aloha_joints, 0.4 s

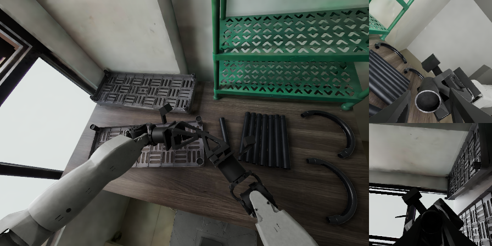R joints 5 -24 37 98 -100 -7 15, 478 53 180, 69 72 6, 9 0 -100, 22. L joints 8 37 -36 -82 64 18 64, 481 83 181, 12 -98 13, -70 0 71, 45. Camera 333 -2 623, 37 27 -89, 21 -96 -20
[0.146, 0.642, -0.621, -1.425, 1.112, 0.305, 1.112, 0.50, 0.082, -0.415, 0.654, 1.703, -1.753, -0.120, 0.263, 0.24]

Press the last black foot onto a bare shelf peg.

[0.144, 0.631, -0.625, -1.425, 1.109, 0.302, 1.101, 0.01, 0.082, -0.415, 0.654, 1.703, -1.753, -0.120, 0.263, 0.00]
